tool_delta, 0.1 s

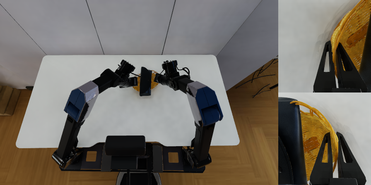R 121 757 417, -34 80 49, 90 42 -7, 11. L -22 757 380, 42 87 28, 91 -42 -6, 8. Camera 790, 1 92 40, 100 -1 0

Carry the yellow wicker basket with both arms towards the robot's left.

R500500500500500500489 L500500500500500500492
